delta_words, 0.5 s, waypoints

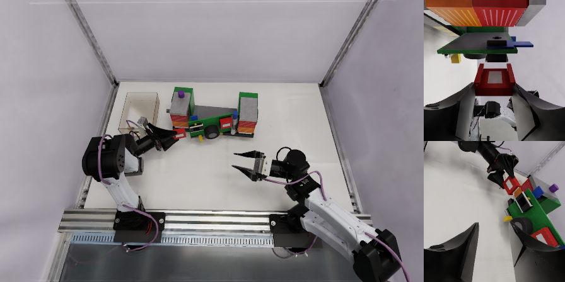R 83 737 345, -98 1 20, 16 -53 83, 41. L -163 818 498, 79 -1 62, -1 -100 0, 47. Camera 956, 0 87 50, 100 1 0

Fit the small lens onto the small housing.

R right 0 open 1 L right 9 down 1 away 2 cw 1 close 45
